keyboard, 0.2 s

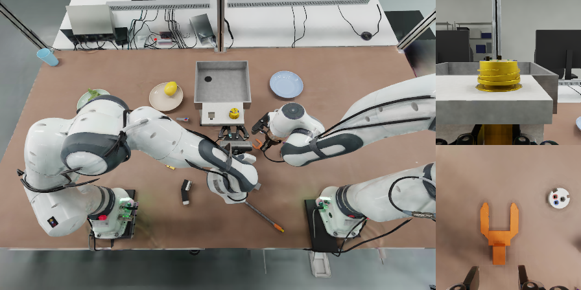R 242 875 320, 0 100 0, 68 0 73, 40. L 63 728 387, -1 1 100, 100 1 1, 26. Camera 937, -1 94 35, 100 1 0

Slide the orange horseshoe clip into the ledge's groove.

R> a1 f12 L> x26
